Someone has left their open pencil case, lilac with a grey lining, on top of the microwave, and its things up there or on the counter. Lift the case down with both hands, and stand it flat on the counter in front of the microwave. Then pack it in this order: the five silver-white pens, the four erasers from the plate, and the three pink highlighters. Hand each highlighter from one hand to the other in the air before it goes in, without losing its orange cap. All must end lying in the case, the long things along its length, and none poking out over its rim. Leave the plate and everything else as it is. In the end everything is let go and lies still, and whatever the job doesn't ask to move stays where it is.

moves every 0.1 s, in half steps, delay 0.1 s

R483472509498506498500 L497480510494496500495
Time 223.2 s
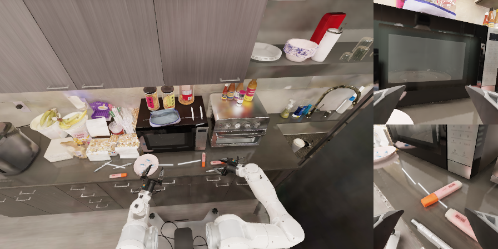C548 R552759391427547550561512578078e614717282 L450745382528489595596495471079e429760240

R465442518498512496500 L495462520488494501495
R444406528500514494493 L494424530484490503493
R436392532500516494493 L488412535478486502495
R432386531500516494492 L491392538480486503493
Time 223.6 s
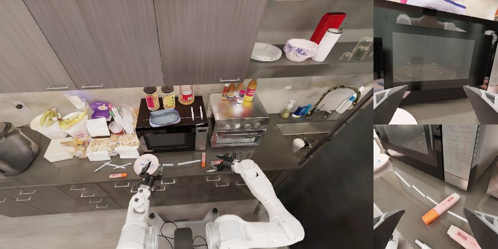C548 R545747396434551556570512571074e614717285 L448738387522503598597493478072e429763248

R430388531498516494495 L493396540478488502495
R424386531500516496493 L493394542480488503493
R420382533502516496495e473470604 L491398543478486500495
R421388535500516494493e477420605 L485412549467484508493e338378705
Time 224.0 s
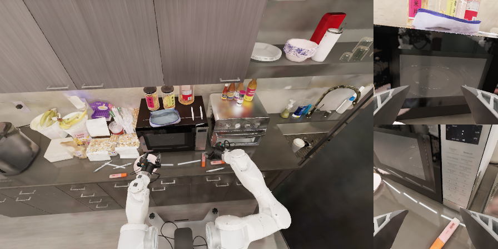C548 R532725403445555563579510560065e608721302 L447719394514515598599489487065e426766277

R431394539499520490495 L478402561457480511495e366340731
R424398549499520492494 L469396570451478515493e360278729
R414402554497516492500e418418617 L459388577447474518495e340196698
R409414564496516494494e409404602 L444390586440470520493e359156661
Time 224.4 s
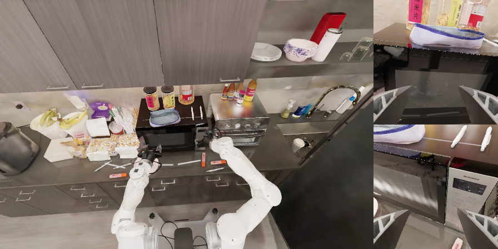C548 R521707410457558569587507548058e601709321 L449709401512524596598485491058e411754299

R417424572499518492495 L416396590438462520495e404150616
R412442580497518492493 L393406601441454516493e460186579
R410450586496518494495 L390408607447454510495e514234559
R416470588496518494493e373422541 L405422602460460505493e549302547
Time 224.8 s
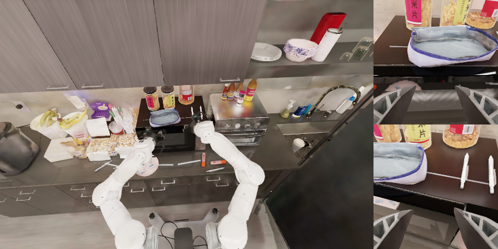C548 R502690427471561573594503535050e578690340 L448694418501553585600495503050e398708323

R422480591496518494495e370424525 L434444592470470502494e571368541
R445490576498516494494 L465482566480482503493
R454500557498512496500 L483502547486490501495
R476504530498506496500 L490500523494494500500
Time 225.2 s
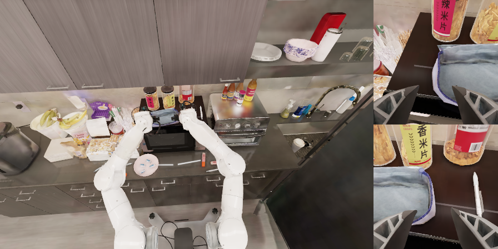C548 R489686444481563575597501523043e555679346 L438686434485568572598500520042e409682331

R489502507e480486497 L495500508e504484498
Le496488494
R504498502 L494498500
R504500502
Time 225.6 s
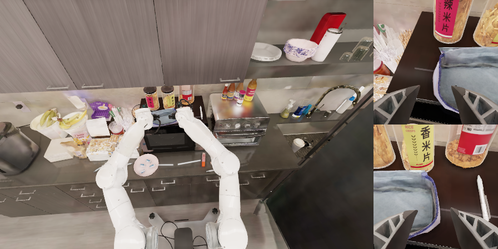C548 R486686446483564575597500522042e548676346 L437686436484569570598500522041e411680332

R504500502
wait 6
R501516514500498500500 L499516512
R498530528 L498534522
R495550538 L498554532498498502500
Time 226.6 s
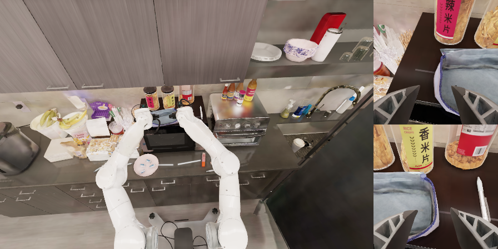C548 R487687448483564575597500523042e548677346 L436687437484569571597499522041e411680332

R489554541498496500500 L498556536e510498505
R490550535e472500500 L498548532e506490500
R494542528e474496498 L488532525
R495524520 L493524518
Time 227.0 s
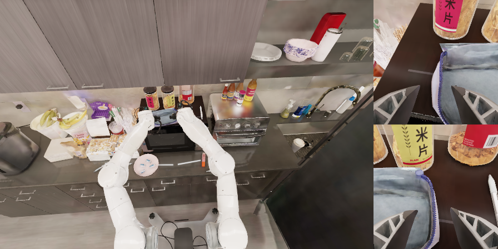C548 R486697456481564574597501524042e543679346 L436697444483569570597500523041e413681333

R495518514 L499524514
R494512506500500500460 L501514508498498500460e504488500
R496510502500500500460 L502506502498498500460e502484496
R496504500500500500474 L502496500502500500473
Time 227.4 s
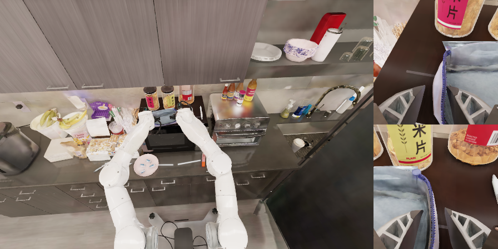C548 R485700458481564575597500524017e540679346 L435701446483570570597500524017e413681333

R498504500500500500494 L502500500500500500493
R500504500500500500494 L500500500500500500495
R500504500500500500494e498492498 L500500500500500500495
Re496492498 L500500500500500502495
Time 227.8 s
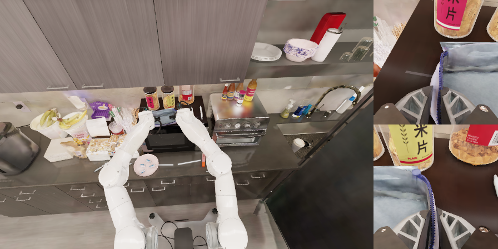C548 R485700458481564575597500524007e540679346 L435700446483570570597500524006e414680333

hold
hold
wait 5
R502480494 L500478494
R503456488 L503454488
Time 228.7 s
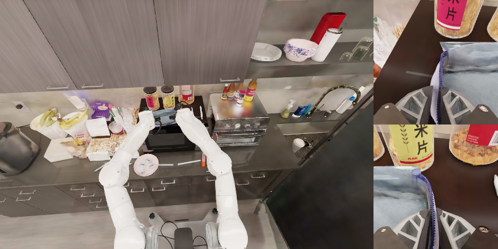C548 R485700458481564575597500524007e541678346 L435700446483570570597500524006e414680333

R520450445500504500494 L518450447502502498495
R533460400500506500494 L530462408502504498495
R545476373502504502494 L542476387502508498495e431478447
R549484369502504502494 L546484381502510500495e438474444
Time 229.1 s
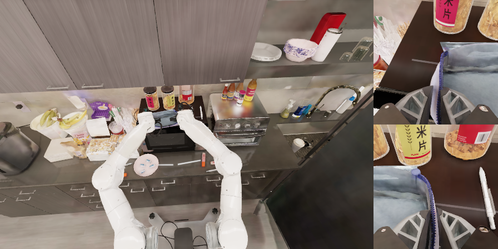C548 R489693444484565574598500521007e554675344 L439693433484570569597500523006e407677328

R549498367502504500494e611488461 L547498377502508500495
R551504369502506498494e597482455 L548508379502508500495
R552540385502506498494 L551544397500510500495
R551570403502506500494 L550572413502510502495e470502468
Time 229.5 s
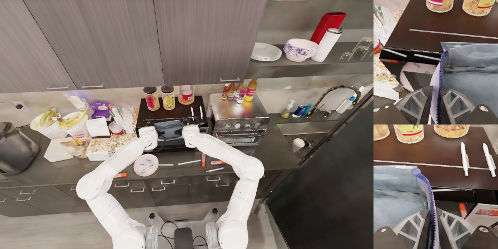C548 R499694418487564575599500517007e576675338 L448694409487570571598500518006e397674319

R544608437500506500494 L544610447500508500495e477510480
R536620466500506500494e548534477 L536622474500508500495
R531634482e533536484 L531636490498508500495
R531634488500506498494 L530634498498508500495
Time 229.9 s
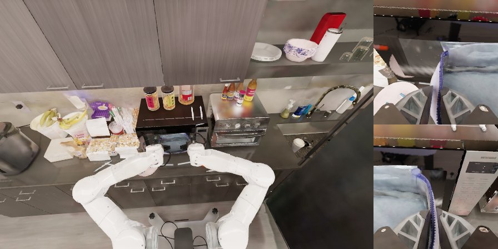C548 R507716407490564576599501512007e588682333 L456716401491569572599500513006e393679317

R527636490498506498494 L528636498498508500495
R525636490498506500494 L526636500498508500495
R519632493 L520632497498506500495
R512628495 L512628495
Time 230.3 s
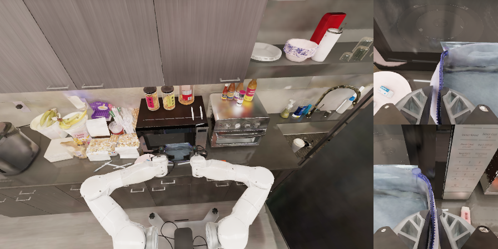C548 R512743405493564577600500508007e591692332 L461743401494569572600500508006e394688320

R506624496 L506624494
R502622500 L504624496
R500596500 L502598496
R500570500e490544503 L502570496
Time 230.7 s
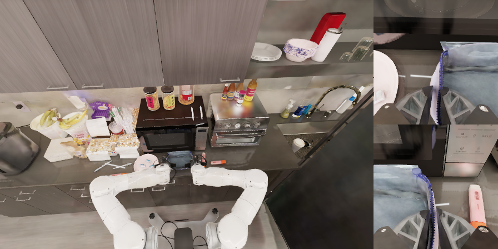C548 R513767404493564576600501508007e590702333 L462767401495569572600500508006e396698323

R500538504e494534502 L500538500
R500524502 L500524498e500522498
R500506506 L502508502e500516498
R500506502 L502508498
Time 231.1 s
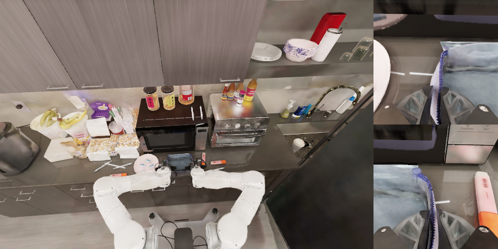C548 R513774404493564577600500508007e589707333 L462775401494569572600500508006e397702324

R500506502498502500525 L502504498498500500525
R500506500498502500525 L502504498498500500525
R500472500500498500518 L502474498500502500518
R496438502500494500500 L502444500
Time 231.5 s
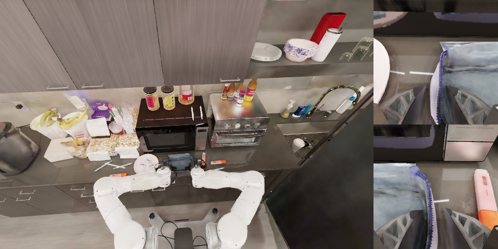C548 R513776404494565576600500507028e589707333 L462775401494570572600500508026e397703324

R510420503498466496500 L470422502500520502500
R524424498495440490500 L438424498495540508500
R565454494495436488500 L396458497495542510500
R573478491495440490500e571488403 L386492494495544510500e428504379
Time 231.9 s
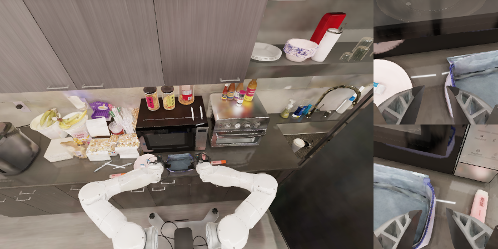C548 R515763402474569568592496540030e600699324 L453762401506571570599505487028e387696312

R563496494494468494500e540502439 L422510493496522506500e461514427
R552494502496470494500 L420502499498522506500
R532498494496470494500 L456500497498522504500
R558500496497462492500 L410504500496518506500
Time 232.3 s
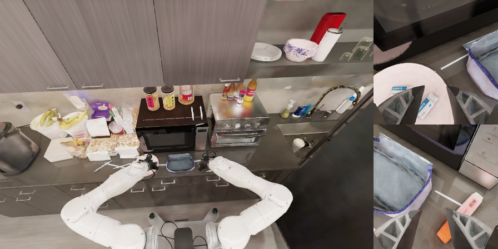C548 R525763400459573554574493566030e608697311 L437762400517573566593510465028e378696296

R559502486495444492500 L406506494495540508500
R558502496495460492500 L408504500497520508500
R565504492493454489500 L412506496495524508500
R569504485493438487500 L396506495495540510500
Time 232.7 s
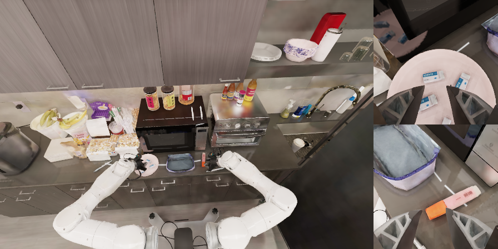C548 R534764396448578535549493587030e610695308 L422763399526576559583514446028e375696288

R581506488493434485500 L358508498495542512500
R575504489493436485500 L362508497493542512500
R571504491493438485500 L364506497493540512500
R557502494495450488500e469504550 L370504499495540512500e518510559
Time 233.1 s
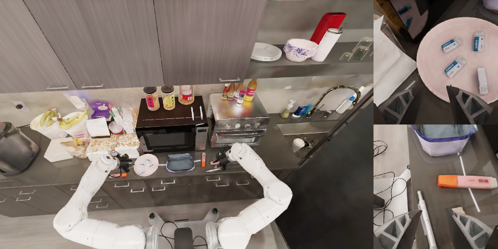C548 R549765391446584504502497600030e606693314 L398765398538580546559517421028e376695291

R544504497495462490500e471508540 L372506497495538512500e529518578
R518500501498480498500 L398508497495528510500
R501496508 L414504500497520508500
R496496504 L454502501498510504500
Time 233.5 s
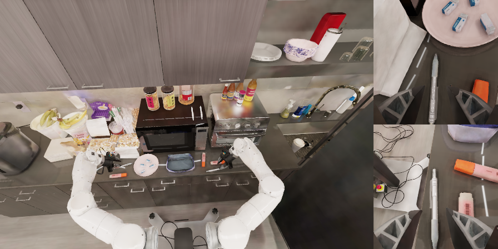C548 R557767390451586490480500598030e602694321 L377766397543585532534517408028e381697304

R496496504 L480500503
R496496504
R496496504
R496494504
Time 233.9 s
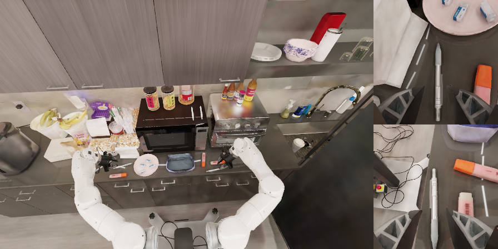C548 R557767390451586490480500598030e602694321 L372766397542586530532517407028e385698310

R496494504
R496496504
R496496504
R496496504
R496494504
R496494504
R498496502
R498496502
R498496502
R498496502
R498496502
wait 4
R494516498
R488532495
R485554491
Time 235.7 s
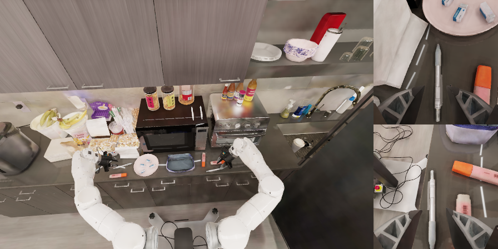C548 R556766391450586490480499598030e602694321 L372766397542585530532517407028e385698310

R485566489498498498500
R489554489
R492538493
R496526498
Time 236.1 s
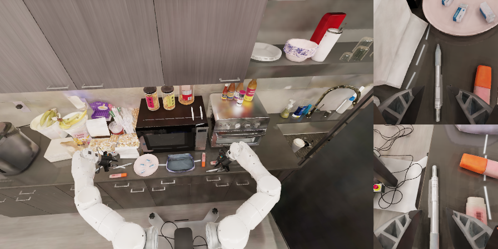C548 R553777389451586490479500598030e601697323 L372766397542585530532517407028e385698310

R500522496
R502512498500500500470
R502504498500500500470
R502502500500502500484
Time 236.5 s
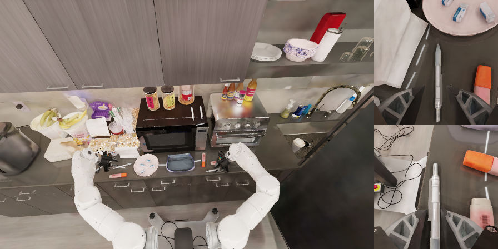C548 R552780389451586489478500598017e600698323 L372766397542585530532517407028e385698310

R502502500500502500488
R502502498500500500488e498492502
R502502498500500498488e498492502
R502504498
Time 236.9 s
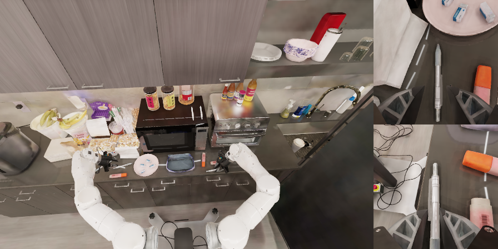C548 R553780389451586490478499598013e600697323 L372766397542585530532517407028e385698310

hold
hold
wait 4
R500470500498502500490
R498438500
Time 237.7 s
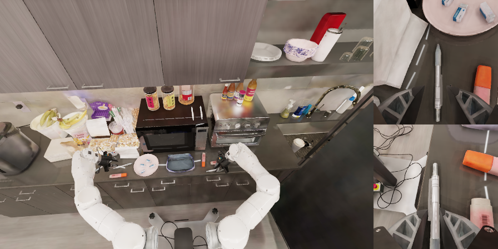C548 R553779389452587489479500598013e600696323 L372766397542585530532517407028e385698310

R462410505498504502490
R427404507496506502490
R387436506496504502490
R367470507496504502490
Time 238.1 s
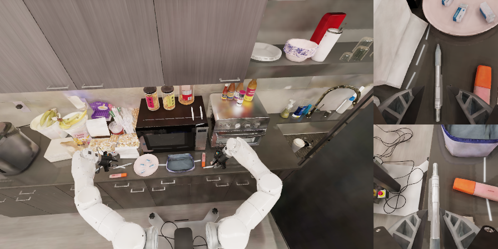C548 R546766389452587488483504598013e600692323 L372766397542585530532517407028e385698310

R360490500494504500490
R360494502494504500490
R360496502494504502490
R360498502494504502490
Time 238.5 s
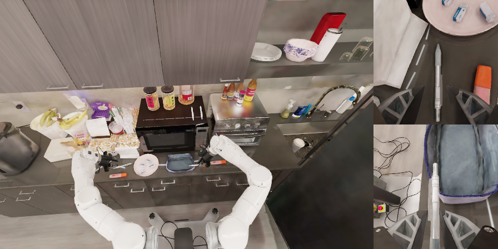C548 R516763390451586487489508599013e589690333 L372766397542585530532517407028e385698310

R365498503494504500490
R369500503494504500490e421524545
R396500503496502502490e434526534
R416498502496502504490
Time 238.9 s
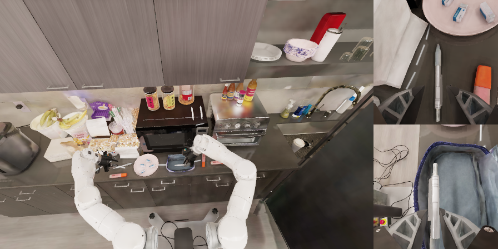C548 R491764391452587485492512599013e575692342 L372766397542585530532517407028e385698310

R456494503
R482494501
R498496504
R498496502
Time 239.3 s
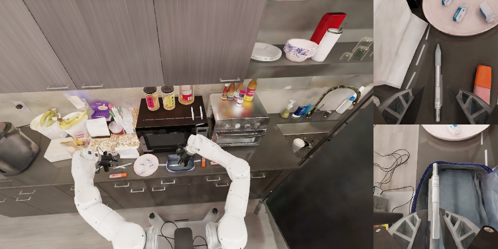C548 R483764391451586485493514599013e569694345 L372766397542585530532517407028e385698310

R498496500
R498496500
R498496502
R498496502
R498496502
R498496500
R498496500
R498496500
R498496500
R498496500
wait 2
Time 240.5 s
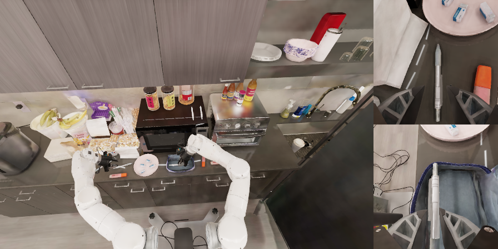C548 R483764391451586485493514599013e569694345 L372766397542585530532517407028e385698310

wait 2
R500522500 L506516502
R500546500 L510532507
R500560498500500498490 L517550511
R496562496 L517558513502498500500
R494546496 L512548507
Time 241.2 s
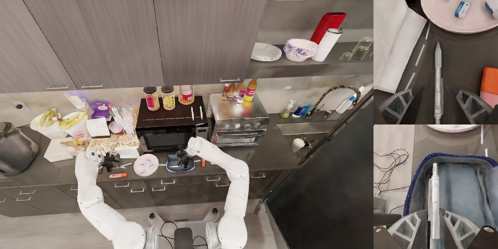C548 R483770391450586485493514599013e569697345 L374771398542585530532517407028e386700311

R496532496 L508532501
R496516500502498500514 L504520502
R498510500502498498510 L502516502
R500504500500500498507 L500510502500500500471
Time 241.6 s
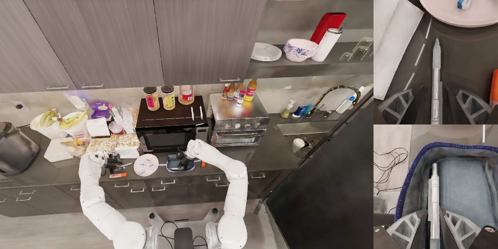C548 R482777391451586485493513599019e568701345 L376779400542585531533518407028e386703312

L500506502500500500471
L500504500500500500484
L500502498500500500488
L500502498500500500488
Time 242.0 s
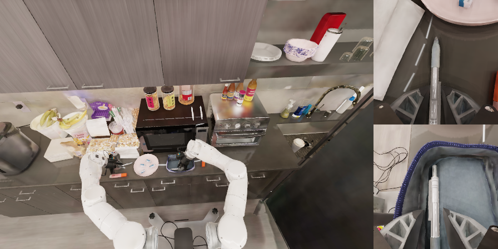C548 R482777391451586485493513599023e567701345 L376780400542585532534518407012e387704313

L500502498498500500488
hold
hold
R500468500 L506468498500502500490
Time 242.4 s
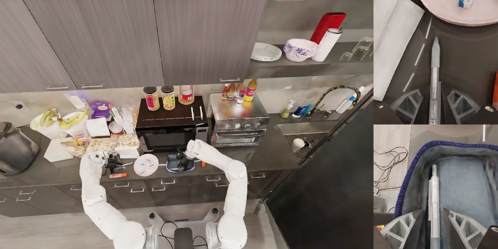C548 R482777391451586485493513599023e568700345 L377780400542585531534517407012e387703313

R500436500 L512436499
R505394510506522502500 L558426500500506500490
R511374519510544505500 L605442493498510500490
R524364528514550507500 L639466491498516498490
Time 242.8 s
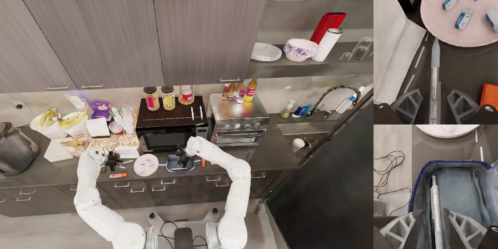C548 R483763392450586492504512599023e572695344 L383769400542586530533516407012e384698308

R532368534514550507500 L643486492498514500490
R535368541512552505500 L643496490498514500490
R535368541512552505500 L645494490498514498490
R539372543514550503505 L643494492498512498490e507512513
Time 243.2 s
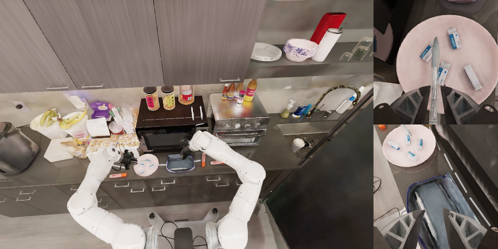C548 R488740398448584514537507593023e582689338 L408766399545586525526515404012e381695304

R547378545512552501505 L647490494500512500490e512514523
R544384555512554503505 L645494490498512500490
R542390567512552503500 L645494490498514500490
R538402583512552503500e457428485 L643492492498512498490
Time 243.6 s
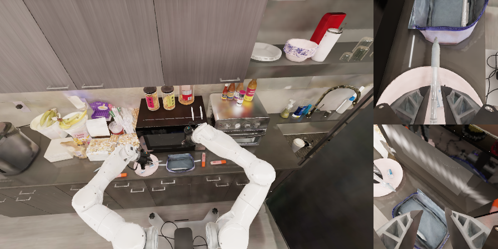C548 R496714408456581540569502572027e584670330 L437765397546586521519513403012e384696309

R537410599512552503500e438430492 L641494492498512498490
R538436613512552499500 L637494491498512500490
R536450623512554501500 L635494491498512500490e550522554
R530472620510550503500 L611494494500510498490e545524543
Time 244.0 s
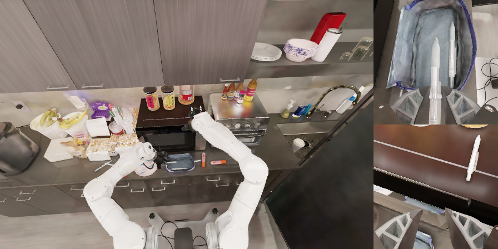C548 R504695430476575561593499537028e571658330 L469764396548586515511511401012e393697320

R526486620510548503500 L589496494500506498490
R517500597506540500505 L542496501
R509504577506530500505 L514496501
R503504540504516500500
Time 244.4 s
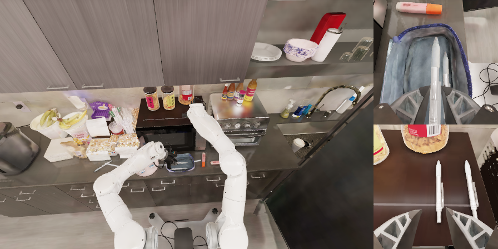C548 R510692452495571570600500507031e552660338 L484763395550586513507511401012e400699327

R501504512
hold
hold
hold
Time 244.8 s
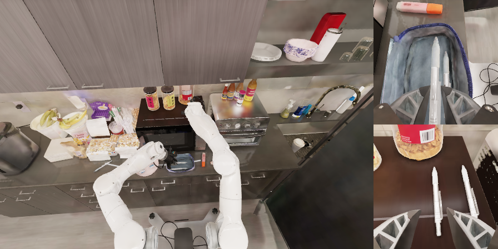C548 R510692455499570571600500502032e546663340 L484763395550586513507511401012e400699327

hold
R503516508500496500500 L500524500
R505530516500494500500 L500546500
R510548525498492500500 L496560496
R512554529498492500500 L494558496
R509546521 L494544494
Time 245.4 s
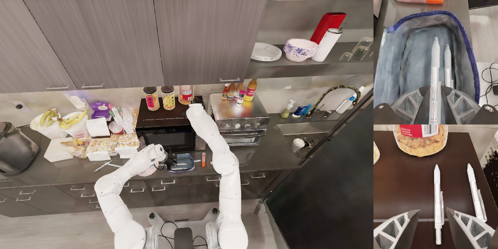C548 R510699459495571571600500508032e546666341 L483771395550586513508511401012e400703326

R501532510 L494530494
R500518506 L498514498500500500514
R502516504 L498508498500500500510
R502508502500500500468 L500504498500500500507
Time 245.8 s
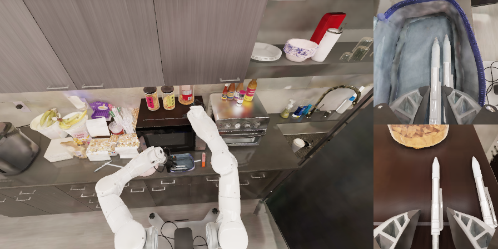C548 R511705461494571570600500508032e546669343 L482776395549586513508511401017e399705326

R500504500500498500468 L500504498
R502502500500498500481 L502502496
R502502500500500500488 L502502496
R502502500500500500488 L502502496
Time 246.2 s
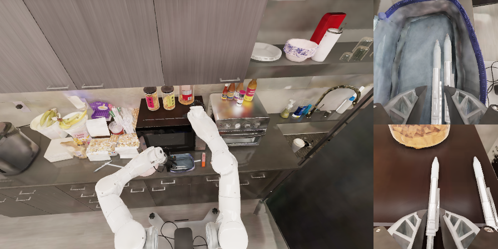C548 R510705462494571571600500509013e546669343 L482776395549586514508511401021e399705326

R502502500500500500488 L502502496
L502502496
R502502500 L502502496
R502502500
R502502500
R502502500
R504502500
R504502498
R504502498
R502502500
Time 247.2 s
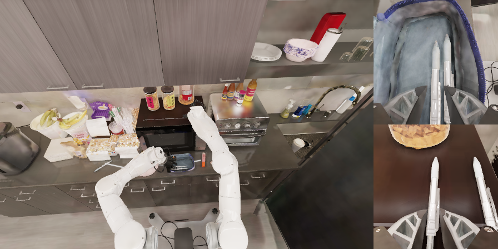C548 R510705462493570571600500509013e546669343 L482776395550586514508511401021e399705326

hold
hold
hold
R499470492500494500490 L498470500
